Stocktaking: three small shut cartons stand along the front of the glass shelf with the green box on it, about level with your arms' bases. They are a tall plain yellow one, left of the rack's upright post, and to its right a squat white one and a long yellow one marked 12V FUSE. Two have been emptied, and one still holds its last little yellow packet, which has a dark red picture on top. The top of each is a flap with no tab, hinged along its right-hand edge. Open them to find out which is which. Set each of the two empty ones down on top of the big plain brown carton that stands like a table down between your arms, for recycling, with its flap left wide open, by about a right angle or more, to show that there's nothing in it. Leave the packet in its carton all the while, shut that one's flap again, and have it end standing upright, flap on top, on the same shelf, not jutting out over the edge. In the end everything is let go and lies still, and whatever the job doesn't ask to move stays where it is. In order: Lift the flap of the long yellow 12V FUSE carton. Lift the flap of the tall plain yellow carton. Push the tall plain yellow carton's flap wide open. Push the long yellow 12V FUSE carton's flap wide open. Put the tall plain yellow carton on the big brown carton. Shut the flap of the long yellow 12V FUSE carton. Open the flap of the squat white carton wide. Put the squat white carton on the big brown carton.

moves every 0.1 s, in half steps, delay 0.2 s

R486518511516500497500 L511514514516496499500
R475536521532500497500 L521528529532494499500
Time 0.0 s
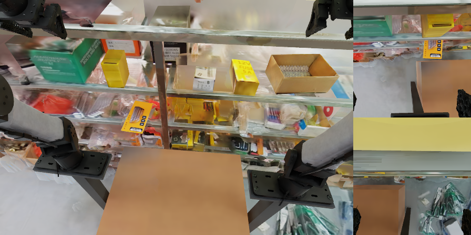C549 R594559372503588548599502489094 L421562373504590544599501488094

R463542526548502494500 L528534539548490500500
R464520540562504491500 L526518553562484499500
R466510546568504491500 L523508565570480499500
R470514547566506493500 L519504571570478497500
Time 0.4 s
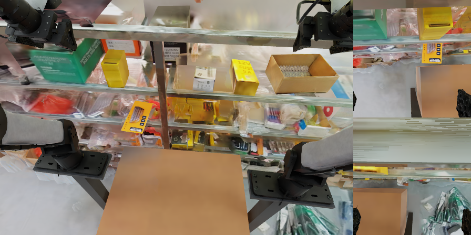C549 R589570372502584554600503491094 L425571373504586551599503487094

R470518541562508493500 L519498571572476495494
R470516541562508493500 L517490569574476493494
R470510539564508495500 L517484565576476491495
R474508539564510497500 L515480563576474489500
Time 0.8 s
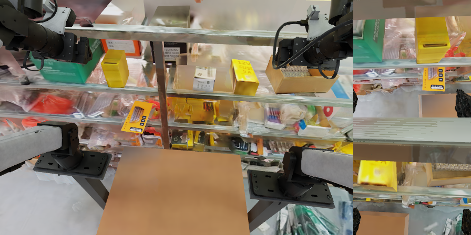C549 R581580374502570572600503495094 L431580379502569572599507491090

R472506539566510497500 L519480557575476487500
R472504539566510497500 L520482551573478487500
R470502537566510499500 L520480547573480485500
R474492535566510501500 L518474543571480485500
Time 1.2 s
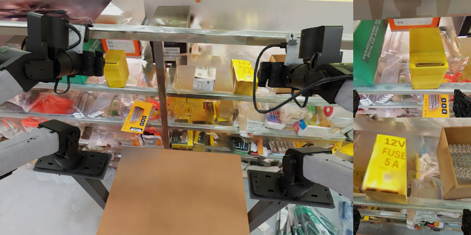C549 R573593376502554584600501498094 L436588386499548588599509496088

R487468531558512503500 L510456534559482483500
R493460528548512506500 L507450526549486484495
R495464524538510506500 L507454522541490486495
R491480516530506507500 L509474516532494491500
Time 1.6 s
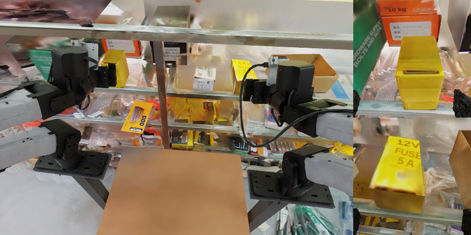C549 R567601378502537593600498499094 L440594391496528596600508502087

R490490510524504505500 L511484512524498493500
R492486508522504505500 L508478508524498493500
R494482508522504505500 L508474506522498491500
R496480506520504505500 L508478506520498493500
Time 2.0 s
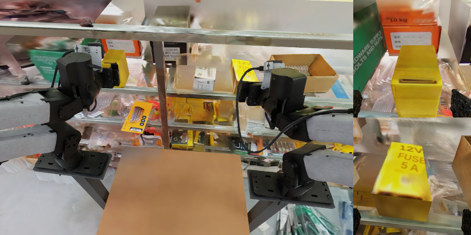C549 R565604380502530595600498499094 L442595393494519598600507504083

R496484506518504505500 L506480506518498493500
R496486504516502505500 L506486504516500493500
R496488504514502503500 L504486504516500493500
R500484502514502503500 L504480502514500493500
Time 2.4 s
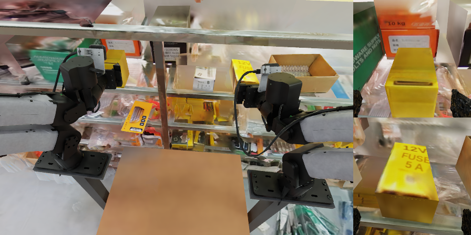C549 R564605380501527596600498499094 L443596394494515599600506505083

R500480502514504503500 L504476502514500493500
R502480502512504503500 L502474500512500493500
R502482502510504504500 L502480500510498496500
R504484500508504504500 L500482498508498496500
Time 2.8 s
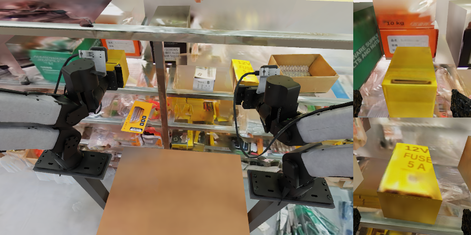C549 R563606380501525597600499500094 L444597395495513599600505505083

R506486500508504502500 L500484498508500496500
R504488500506504502500 L498488498506498498500
R502490500 L498494500
R500494500 L500496500
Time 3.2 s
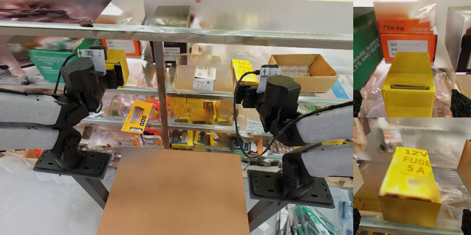C549 R563604381501522597600499499094 L444595395495511599600504505083

R502496500
hold
hold
hold
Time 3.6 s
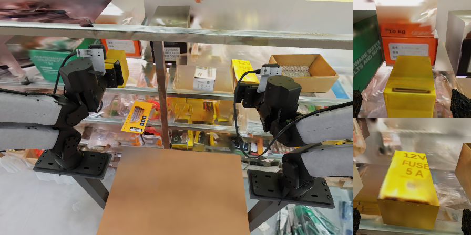C549 R563603381502521598600499498094 L444594395494509599600503506083

R491490512508498504500 L504496506502504496500
R483480523516496505500 L506492510506504492500
R483488533512496503500 L509486518510506492500
R486496537506496502500 L509484522512506491500
R490484540506496502500 L507480526516506491500
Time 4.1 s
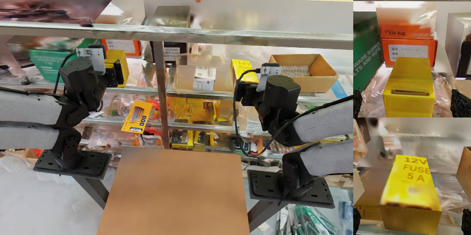C549 R563604382502519598600500498094 L444594395494508600600502506083

R490476548508494504500 L509476528518506493500
R490476554508494504500 L509476528520508495500
R486482553506492502500 L507474528520508495500
R486484551504492500500 L505474528520508495500
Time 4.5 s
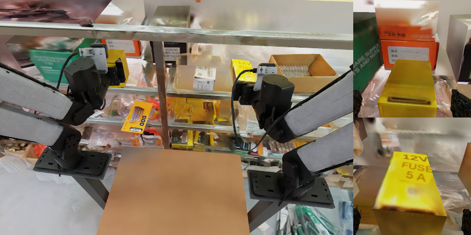C549 R563605386504519598600500496094 L444595399493506600600502507083

R490484548504492500500 L505478526518508495500
R494486540504492500500 L507480522514508497500
R491494528502492498500 L509480516512508497500
R489496521500492498500 L509484512508506498500
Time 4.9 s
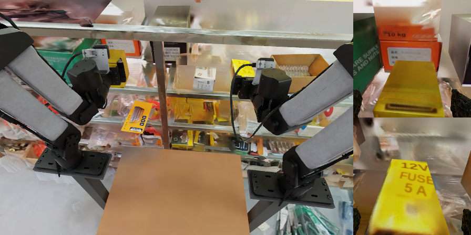C549 R564605392504519598600502496094 L443597403493503600600503507083

R487498519500492496500 L509496512502506500500
R489498517500494496500 L507504512
R491502516498494496500 L507506512498504500500
R491500516500494496500 L508506510498504500500
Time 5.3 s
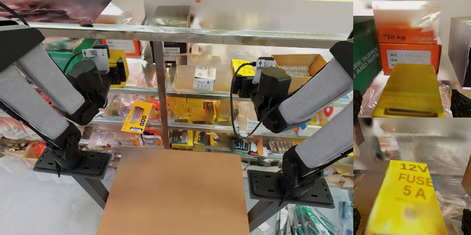C549 R564605393504519598600502496094 L443597404493501600600503507083

R491502516498494496500 L508500510500506500500
R491500516500494496500 L508500510
R491496516500494498500 L508498510
R491496516500494498500 L508496508
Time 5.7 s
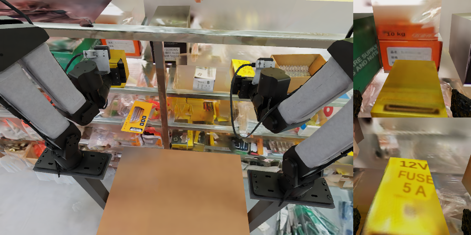C549 R564606393504520598600501496094 L443598404493503600600504507083

R491496516500494498500 L508494508
R491498512500494496495 L508494508500504500495
R494502506498496496495 L506494508500504500495
R496504502498498498495 L506496508500504500495
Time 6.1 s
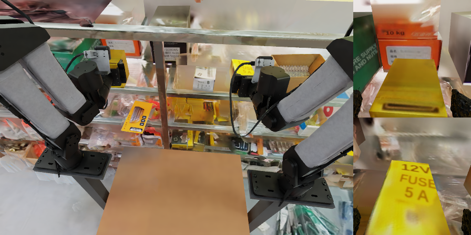C549 R563605394503519598600501497093 L443598404494503600600504506082

R498502502500500500495 L504498506500502500495
R500504500498500500495 L502500502500502500495
R500504500498500500495 L502502502498500500495
R500500500500500500495 L500502500498500500495
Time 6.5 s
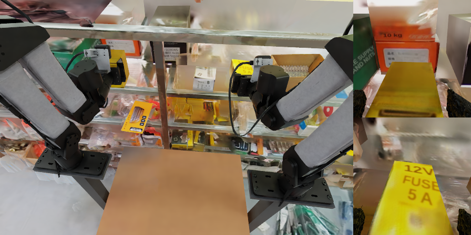C549 R562606395501520598600500499086 L444598405496502600600503504075

R502500500500500500495 L498502500500498500495
R502500500500500500495 L498500500500498500495
R502500500500500500495 L498500500500498500495
R500500500500500500495 L498500500500498500495
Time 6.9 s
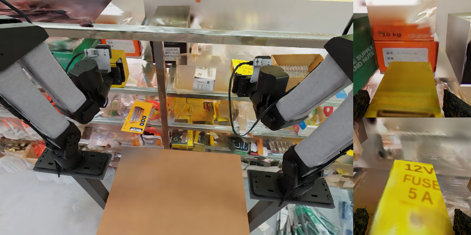C549 R562606395501520598600500499078 L444598405496503600600504504068

R500500498500500500495 L498500500500498500495
R500500498500500500495 L498500500500500500495
R500500498500500500495 L500500500500500500495
R500500498500500500509 L500500500500500500495
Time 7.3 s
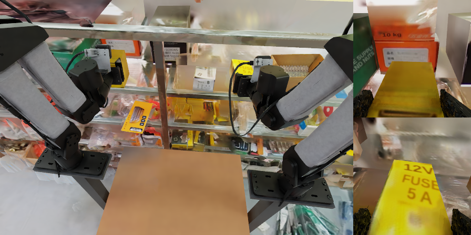C549 R563606395501520598600500499076 L444598405496503600600504504063

L500500500500500500495
L500500500500500500509
hold
hold
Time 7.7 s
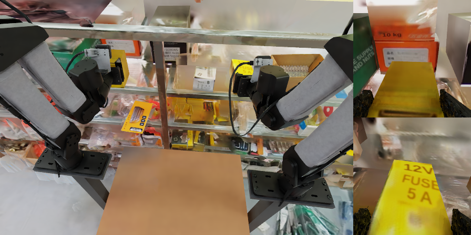C549 R563606395501520598600500499076 L444598405496503600600504504063

hold
R498498498501500512500 L500498500501500512500
R496496498499498526500 L500496500501498526500
R496492498500498542500 L502494500502498540500
R498488498500496552500 L504490498502498552500
R498486498501496558500 L502488498503496556500
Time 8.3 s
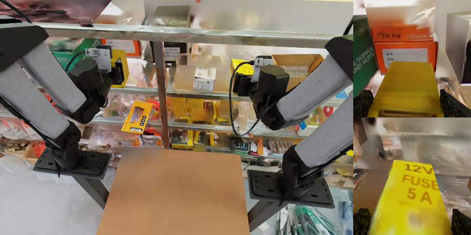C549 R563605395501520598600504499076 L445598405497502600600508503063

R500484496501496558500 L504490500503496556500
R500484496503496558500 L508490500503498556500
R500484494503496558500 L508490500503496556500
R502482494505496560500 L506490498503496556500
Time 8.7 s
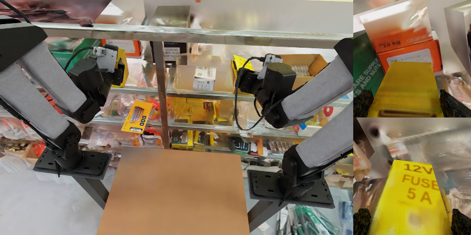C549 R564603396496518598596528499076 L445596405497500600595531503063

R502482492505496560500 L504490498503494556500
R504480492505496560500 L502492498503494556500
R504480492505496558500 L502492498503492556500
R500484492504496546500 L498494498502492542500
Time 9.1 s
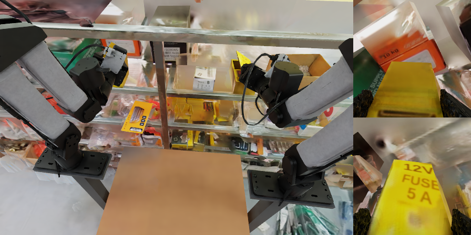C549 R566601396492516598586551499076 L448595405499497600584553502064

R502488492506498538500 L496496498502492536500
R506492492505500532500 L494498498501492530500
R510494494503500530500 L496498498501492528500
R506494494503498522500 L494500498501492520500
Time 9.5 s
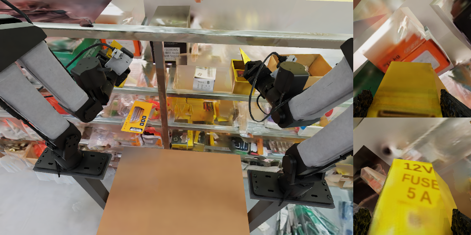C549 R568599395490514599574568498076 L449594405501496600573568502064

R504496494503500514500 L492500498501492514500
R502498494504500508500 L490500500500492508500
R502498494504500506500 L490502500500492506500
R502498494504500506500 L490502500500492504500
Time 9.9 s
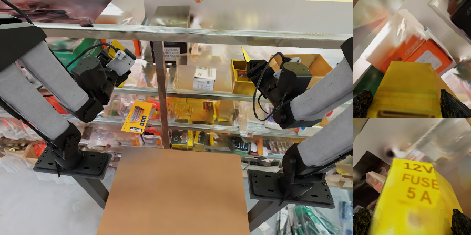C549 R569599395488513598568574498076 L449593405501495600567574503064

R502498496504500506500 L490502500500492504500
R500498496 L492502498498494504500
L496504498
L500504498
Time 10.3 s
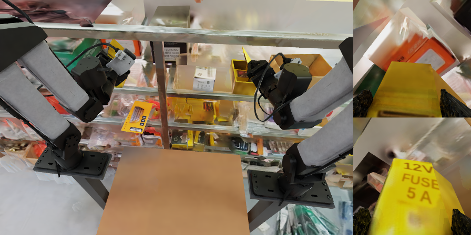C549 R569599395488511599566575499076 L448593405499494600566575505064

L502506498
L504506498
L504506498
L504506498
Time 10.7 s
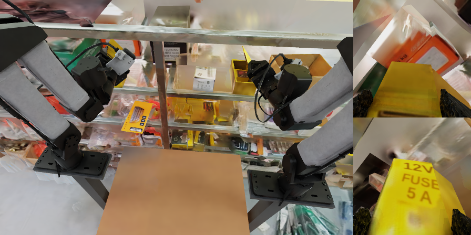C549 R569599395488511599565576500076 L448593405496494600565576507064

L504506500
L504506500
L504506500
L502506500
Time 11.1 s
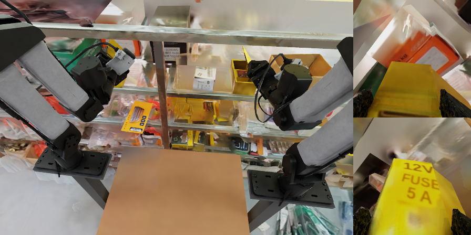C549 R569599395488511599565576500076 L447593405496494600565576507063

R500500500500500498518 L504506500498502500516
R500500500500500498518 L502506500498502500516
R500502500498500498510 L502502500500502498510
R502504500 L502494500
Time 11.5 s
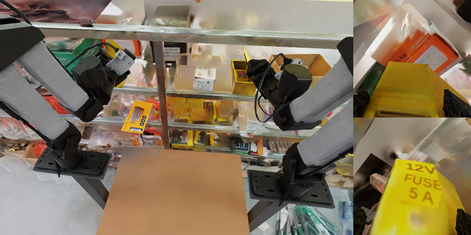C549 R569598395488510599565576501088 L448594405497496600564577505074

R502506500 L502494500
R502504500 L502494500
R498502500493508484500 L496488500495506482500
R494500500489514468500 L490480500489510468500
R494498502492514454500 L488480501490510454500
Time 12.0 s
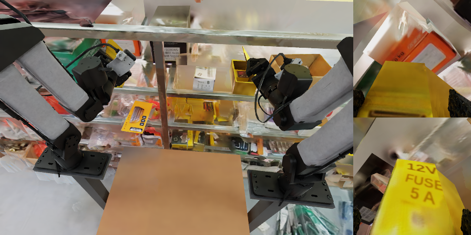C549 R569598395488510599566575500093 L448594405497497600564577504079

R500502508494514446500 L486494505492506448500
R509510512493516442500 L494520508488506448500
R507504512497512442500 L492516508492504446500
R505502512499512442500 L488508507497502444500
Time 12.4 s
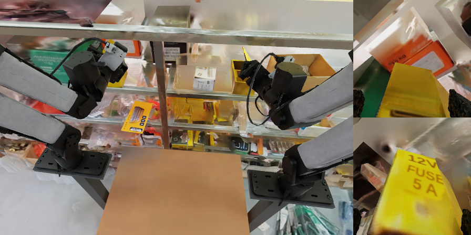C549 R565600393492516598579561497093 L446590404500499600579561501079

R507502512499512442500 L486508505498502446500
R497500514502508448500 L482502503504498448500
R491494516504504454500 L476490499510496448500
R511510514503502482492 L498504498508494464491
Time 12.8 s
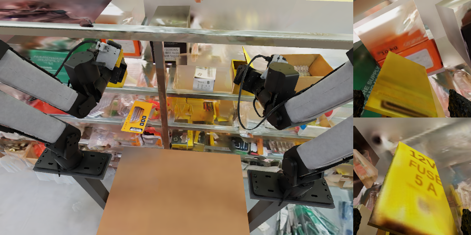C549 R564601393497518598591541496093 L446593405501503600590544498079

R531520511504502508492 L518514497507494478491
R538508506503504532486 L524510497502496492487
R532496499502502546490 L516492495502494498492
R516470497506498556483 L508474498502494500487
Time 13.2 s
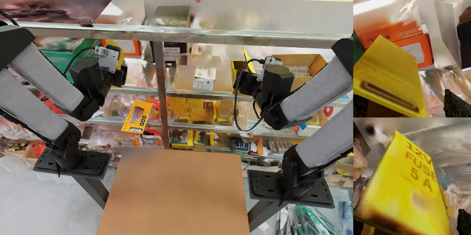C549 R566606395500521598596528494084 L448599405502506600596529496069

R512458497509498560487 L504466502502492500490
R514462497509498562479 L502454506506490502486
R514472497505498562485 L504454506506490506490
R512484495502496554488 L508460506507490512490
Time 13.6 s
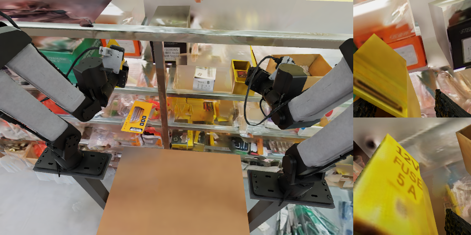C549 R571602395497517598587549494061 L451597404504506600596529495053

R510484496504498546495 L510464506507490518494
R508486496504498542493 L514470505509490522500
R508484496506498540495 L516474505509490524500
R512488497506500534500 L514482505507492520500
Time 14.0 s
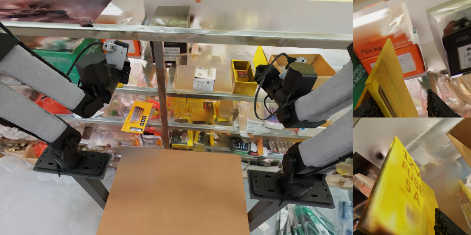C549 R575600395494515599573569494045 L455594404504505600594533495041

R514494497505502528500 L510480508507492514500
R510498500503500520500 L500474508508492508500
R506500500503500514500 L498474508508492504500
R497504474496498492505 L489482482494488494505
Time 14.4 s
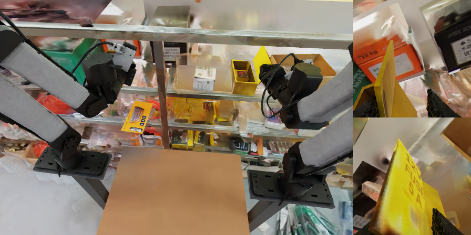C549 R577599394492513599562578494041 L458595404504506600590542494041

R492508450489496474505 L482490457479484485505
R487514437482494461509 L475502443465482480511
R487526437476494451507 L465526443455478480508
R480560455466494447512 L454570462443480487514
